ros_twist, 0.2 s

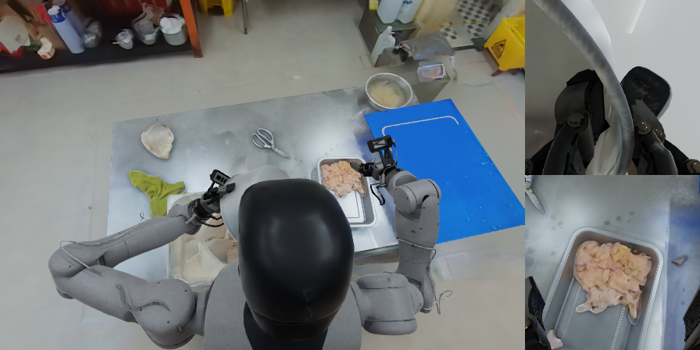R 455 -344 250, 79 22 -57, 27 -96 0, 121. L 309 105 386, 16 -74 66, 25 67 70, 8. Camera 11 32 1120, 42 -1 -91, -4 -100 -1

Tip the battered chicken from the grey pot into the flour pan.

right_twist: {linear: {x: 0.000, y: 0.000, z: 0.000}, angular: {x: 0.00, y: 0.00, z: 0.00}}
right_gripper: {position: 0.121}
left_twist: {linear: {x: 0.004, y: -0.008, z: 0.018}, angular: {x: -0.13, y: 0.01, z: 0.00}}
left_gripper: {position: 0.000}
